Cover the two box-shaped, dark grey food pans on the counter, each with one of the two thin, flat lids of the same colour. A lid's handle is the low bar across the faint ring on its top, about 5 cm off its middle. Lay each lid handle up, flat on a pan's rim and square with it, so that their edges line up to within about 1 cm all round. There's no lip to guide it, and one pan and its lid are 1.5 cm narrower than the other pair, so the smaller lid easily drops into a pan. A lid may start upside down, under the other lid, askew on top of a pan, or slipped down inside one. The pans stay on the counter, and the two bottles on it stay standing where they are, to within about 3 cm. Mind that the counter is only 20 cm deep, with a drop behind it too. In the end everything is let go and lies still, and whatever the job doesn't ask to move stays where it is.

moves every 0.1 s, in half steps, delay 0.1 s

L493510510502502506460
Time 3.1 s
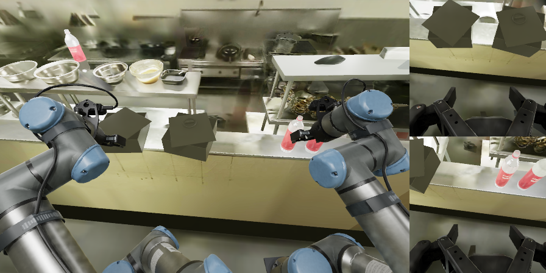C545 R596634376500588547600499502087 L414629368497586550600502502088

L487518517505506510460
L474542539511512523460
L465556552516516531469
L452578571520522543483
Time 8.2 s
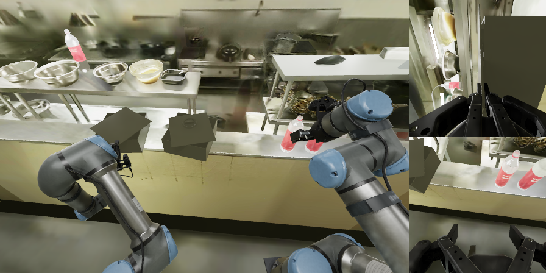C545 R596634376500588547600499502087 L372702444486500599501600500005

L498500500500500500495
L502484500
L502468498
L515432491496496498495
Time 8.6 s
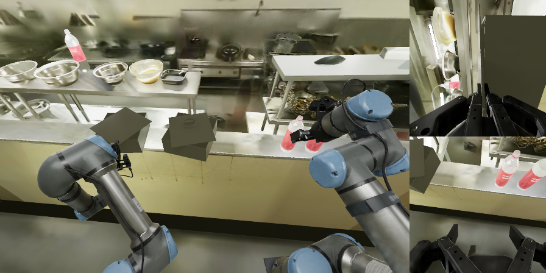C545 R596634376500588547600499502087 L372700444486500599501600500006

L527408483492494498495
L547376479484490495495
L559364479480486493495
L573356484477482489495
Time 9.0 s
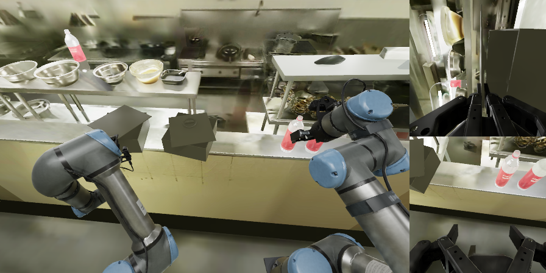C545 R596634376500588547600499502087 L378682440481510598505599491006

L577358490475482487495
L580362499471480482495
L584364505469478482495
L587370515467476478495
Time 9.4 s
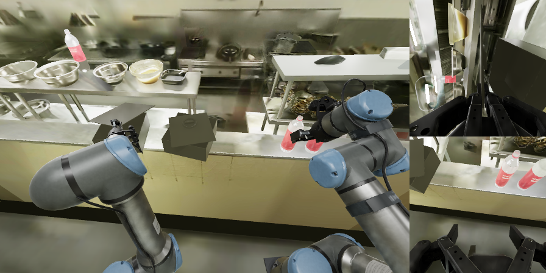C545 R596634376500588547600499502087 L393658440471530591517595474006

L589374521467474476495
L591380527468472472495
L593384527466472472495
L594394529466470466495
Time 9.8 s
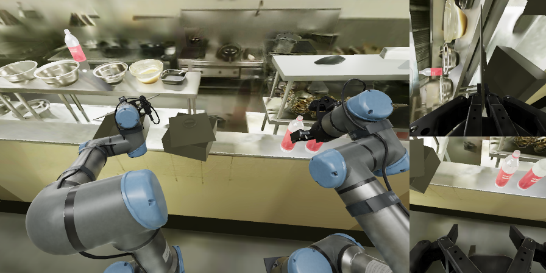C545 R596634376500588547600499502087 L407640443464551578535585461006

L598400530464470464495
L600412530466466458495
L603420528464466456495
L609432524467462448495
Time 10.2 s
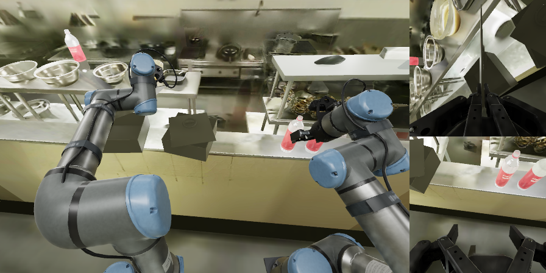C545 R596634376500588547600499502087 L427621449467578554565560453006

L615438522465462444495
L621454517468458434495
L625464513470456430495
L628484505474454424495
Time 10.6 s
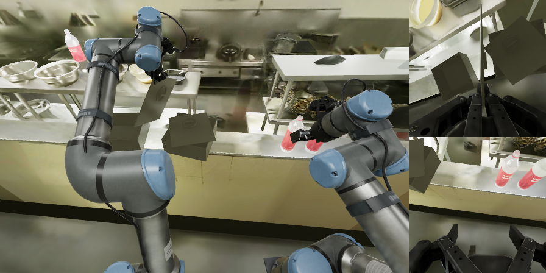C545 R596634376500588547600499502087 L445612452487594533589526462006

L628494501478454425495
L629510493484454421495
L629516489490454421495
L627530481496454422495
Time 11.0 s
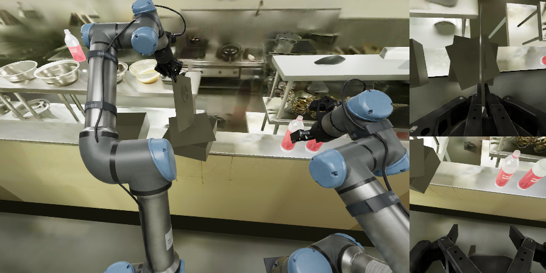C545 R596634376500588547600499502087 L472613452531593522595470493006

L625532477502456424495
L620548471508460430495
L614552468512462437495
L604562466513466445495
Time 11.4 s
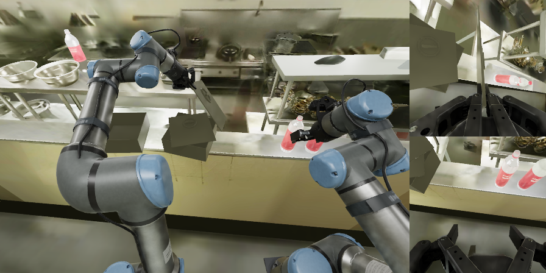C545 R596634376500588547600499502087 L493621447560571537572432513006

L598564465513470451495
L592576463512476459495
L592582461512478463495
L590598459512480467495
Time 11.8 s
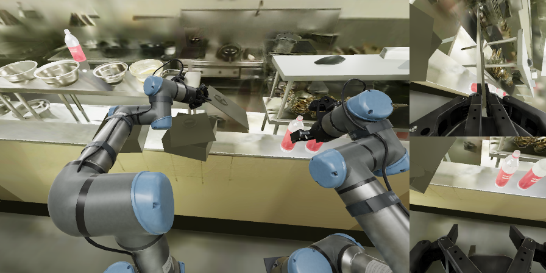C545 R596634376500588547600499502087 L511634441569549553547414517006

L588610459512482471495
L584622459511484477495
L580626458511486479495
L574634462509488480495
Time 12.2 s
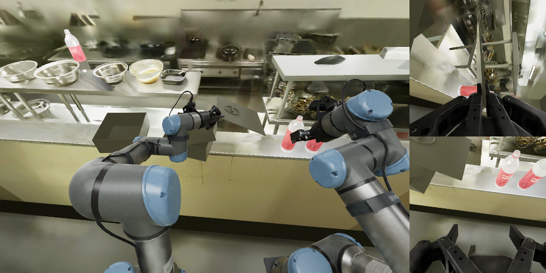C545 R596634376500588547600499502087 L524652434570534563532407515006

L572638466509488482495
L565642476509488484495
L561644479509488484495
L554648493511488483495
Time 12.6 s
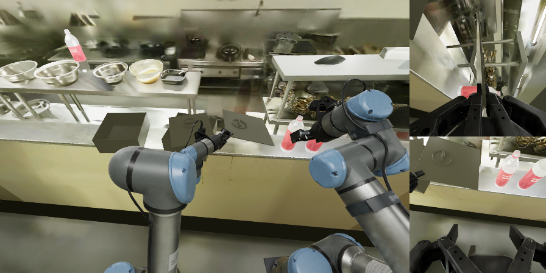C545 R596634376500588547600499502087 L538680428568522571520403511006

L552648501513488481495
L545650515515486479495
L541650520515484477495
L533636526515484479495
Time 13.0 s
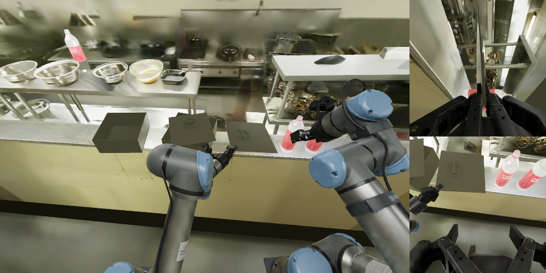C545 R596634376500588547600499502087 L547707430563507577506400503006

L524622527515486481495
L513586521511492489495
L509562513506494492495
L504526504
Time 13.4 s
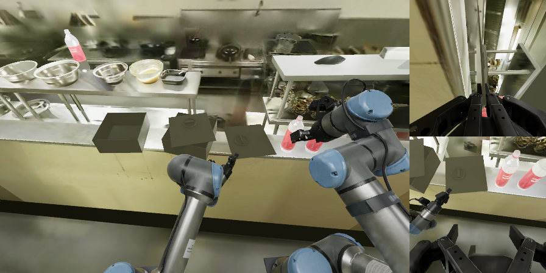C545 R596634376500588547600499502087 L550724434558496581498400496006

L502512502
hold
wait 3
L500516500
L500530500498500500495
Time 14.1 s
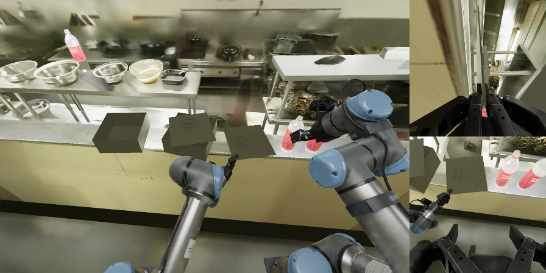C545 R596634376500588547600499502087 L550726434557495582497400496006

L500534500
L500524500
L500512500
L500506500
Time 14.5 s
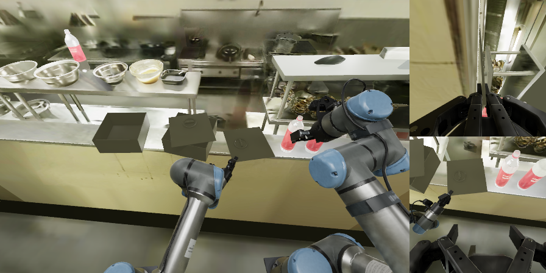C545 R596634376500588547600499502087 L550731434557496582497400497006

hold
hold
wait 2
R500500500500500500460 L500500498500500500531
R500500500500500500460 L500500498500500500531
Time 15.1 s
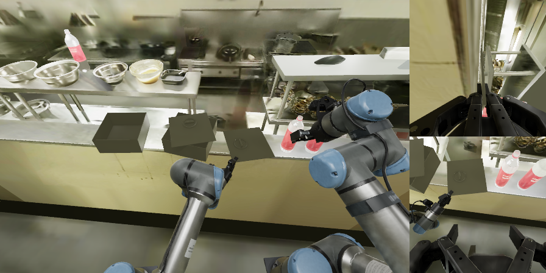C545 R596634376500588547600499502087 L550732434557496582497400497006

R500500500500500500460 L491500487500500500531
R500500500500500500467 L483502475500500500519
R500500500500500500484 L467500452498500500507
R500500500500500500489 L455496437
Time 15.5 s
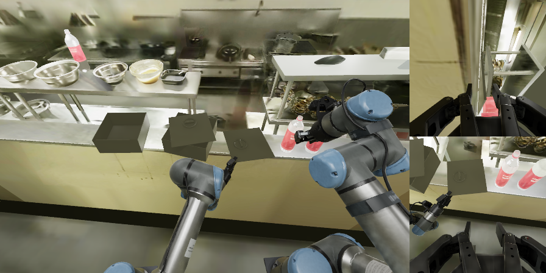C545 R596634376500588547600499502041 L548732431557495582497400497036

R495510512498500500500 L443474441486496503500
R491520524496498500500 L441454453474490507500
R479544551490496499500 L435414480453482511500
R472560569486494499500 L430396498443478513500
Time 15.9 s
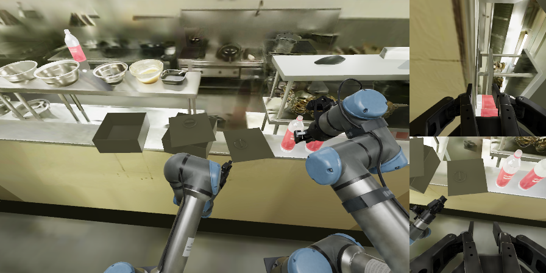C545 R594637380499589545600499503036 L537726421553510584500401512036

R461584594482494499500 L429382524439476513500
R456590606482494499500 L430388538441478511500
R454600614480494499500 L433400554445478511500
R454598614482494499500 L433408560447480511500
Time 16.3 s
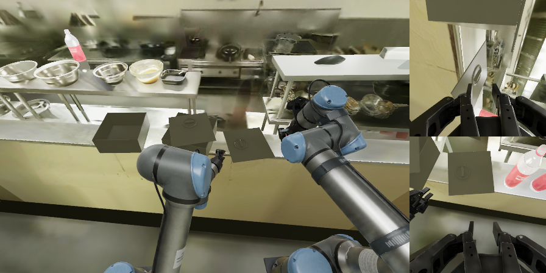C545 R587653398499594535600499506036 L524706427539545580503412548036

R454600614482494499500 L432418568449480511500
R454600614484494499500 L428420574449480511500
R454600614486494499500 L423430584449480511500
R454602614488494499500 L421438588447480511500
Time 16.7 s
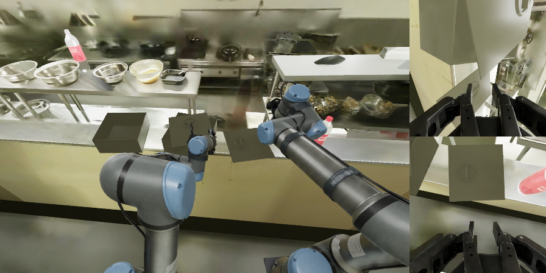C545 R579671418498597525599499510036 L512692440525572565501432574036

R454602614488496499500 L416452597445478511500
R454604612490496499500 L412460601443478513500
R454606610492496500500 L408482607443478513500
R454610608492496500500 L408492607443480513500
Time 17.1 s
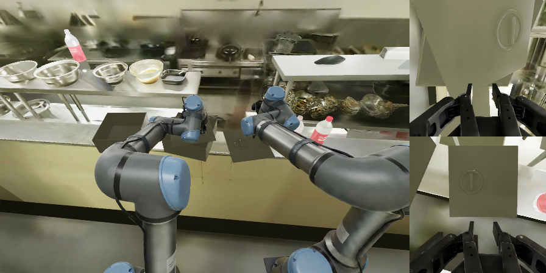C545 R570690438498598518599500513036 L496684459512591539494461592036

R456612606494498500500 L412508601447480511500
R458614604494498500500 L416514597449480511500
R465608586 L434526574459484510500
R470600572 L446528561467488508500
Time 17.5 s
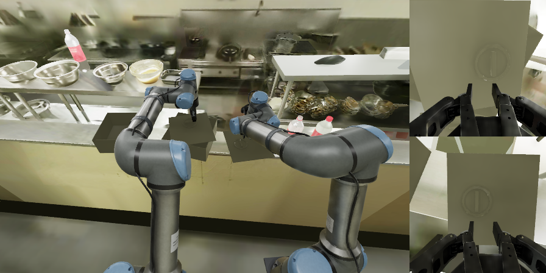C545 R564707454498599515599500514036 L483685475503599513485487598036

R482576541498500500500 L470536532480494503500
R489558525 L481536521486496501500
R496528508 L494528504494498500500
R498514504 L496512502
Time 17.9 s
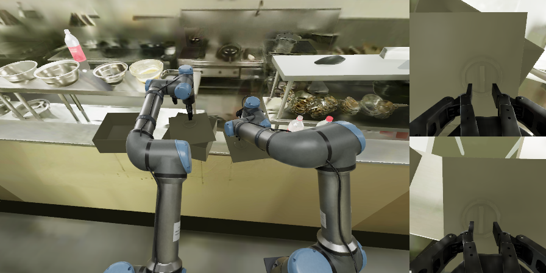C545 R561720462498599514599500514036 L477691481501600501481499598036

L498504498
L500496498
L500496498
L500496498
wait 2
R498510498 L498508498
R496520498 L496518498
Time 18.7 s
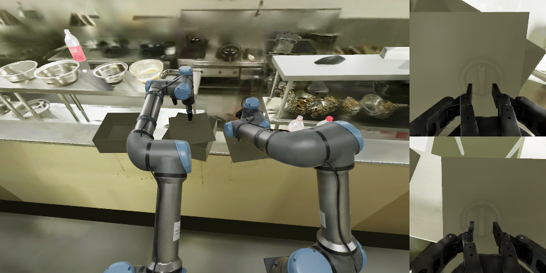C545 R560721462498599514599500514036 L477692481501600500481500598036

R496532498500498498500 L496532498
R498536500 L496534500
R500536500 L498536500
R502532498 L500530500
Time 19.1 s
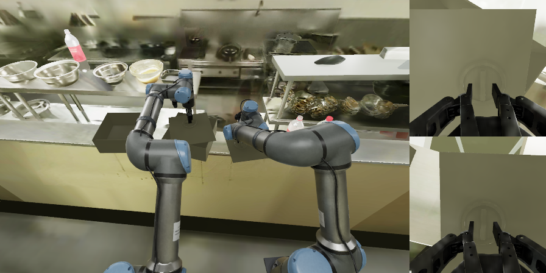C545 R560727462499599514599499515036 L476698481501600500481500598036

R502520498 L500520500
R502510498 L500508500
hold
hold
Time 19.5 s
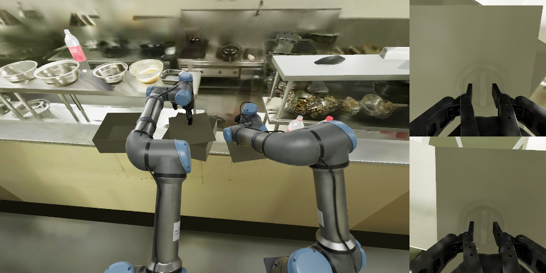C545 R560730462499599514599499515036 L476700481500600500481500598036

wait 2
R500500500498500500464 L500500500500500502464
R500498500498500500464 L500500500500500502464
R500498500500500500465 L500500500500500502465
R500498502502500500482 L502502500498500500480
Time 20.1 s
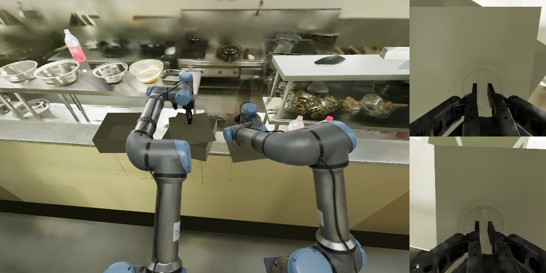C545 R560730462499599513599499515014 L476700481500600500481500598015

R500498502502500500489 L502502500498500500490
R500498500500500500489 L502502500500500500490
R498482500500500500489 L500490498500500500490
R498466500 L498472498
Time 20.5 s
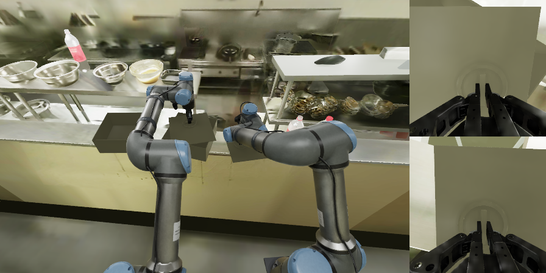C545 R560730462499599514599499515011 L476700481500600500481500598011

R498428494 L482442495500512500490
R496400492 L466430494500522500490
R489368481502498500490 L424428494500544500490
R481354477502496500490 L394438498500556500490
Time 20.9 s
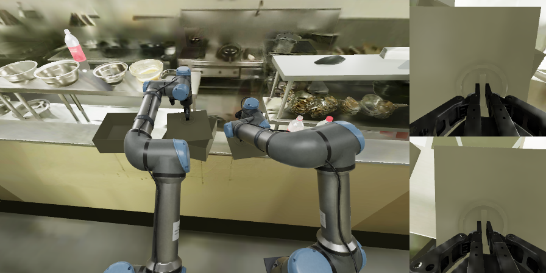C545 R560718460499599513599499515011 L472690480500600500490500599011

R459350474502488502490 L360460504500570500490
R443358477500482502490 L349474508500572500490
R407384483500470502490 L341484509500576500490
R385402487500464500490 L339490507500576500490
